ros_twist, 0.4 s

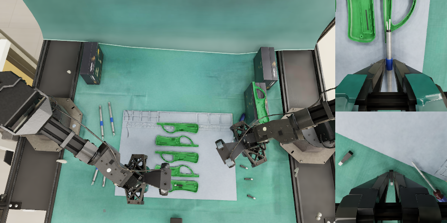R -52 -228 14, 0 0 -100, 88 47 0, 5. L -184 114 19, 0 -20 -98, -100 0 0, 10. Camera -236 27 890, 33 2 -94, 5 -100 0

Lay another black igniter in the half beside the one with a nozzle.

right_twist: {linear: {x: -0.024, y: 0.032, z: 0.101}, angular: {x: 0.01, y: 0.01, z: -0.15}}
right_gripper: {position: 0.000}
left_twist: {linear: {x: 0.000, y: 0.000, z: 0.011}, angular: {x: 0.00, y: 0.02, z: -0.01}}
left_gripper: {position: 0.019}
